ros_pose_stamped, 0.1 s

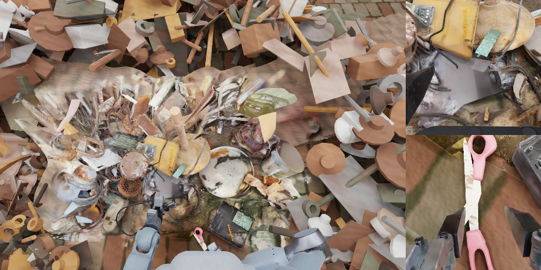R 170 -29 82, 37 27 -89, 57 -82 -1, 44. L 432 211 233, 82 -11 -56, -12 -99 2, 101. Camera 74 5 1551, 47 1 -88, 0 -100 0
right_pose: {position: {x: 0.1701, y: -0.0287, z: 0.0817}, orientation: {x: -0.927, y: -0.291, z: -0.225, w: 0.077}}
right_gripper: {position: 0.0443}
left_pose: {position: {x: 0.4315, y: 0.2111, z: 0.2331}, orientation: {x: 0.881, y: -0.049, z: 0.468, w: 0.037}}
left_gripper: {position: 0.1014}

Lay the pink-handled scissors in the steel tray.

right_pose: {position: {x: 0.1645, y: -0.0245, z: 0.0812}, orientation: {x: -0.924, y: -0.295, z: -0.230, w: 0.079}}
right_gripper: {position: 0.0455}
